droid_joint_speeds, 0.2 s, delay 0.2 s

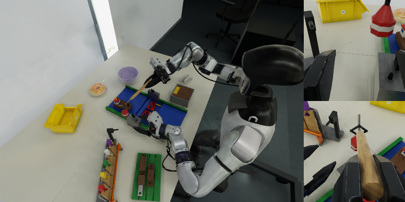R joints -89 -34 27 7 77 71 -7, 382 38 252, 55 67 -49, 78 -63 2, 12. L joints -30 46 -44 -20 -53 3 59, 373 144 116, 99 11 -9, 11 -99 1, 53. Camera 143 435 701, 31 -56 -77, -88 -48 0

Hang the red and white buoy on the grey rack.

[-0.01, 0.01, 0.00, 0.02, 0.00, 0.00, 0.00, 1.00, -0.14, -0.15, -0.03, 0.18, 0.02, 0.03, -0.01, 0.36]
